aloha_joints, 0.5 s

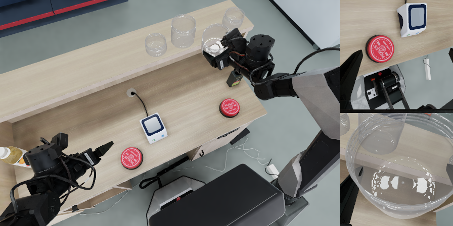R joints -2 96 -51 -46 5 -20, 500 -350 362, 97 3 -23, 10 -95 29, 97. L joints -15 94 -56 -1 -21 -17, 382 169 258, 45 -54 -71, -19 -83 52, 106. Camera 152 27 846, 36 -20 -91, -48 -88 0
[-0.264, 1.648, -0.983, -0.023, -0.360, -0.303, 1.00, -0.040, 1.670, -0.888, -0.804, 0.096, -0.349, 0.91]

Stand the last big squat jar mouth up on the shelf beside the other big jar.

[-0.164, 1.524, -0.735, -0.254, -0.259, -0.157, 1.00, -0.102, 1.882, -1.323, -0.523, 0.096, -0.193, 0.53]
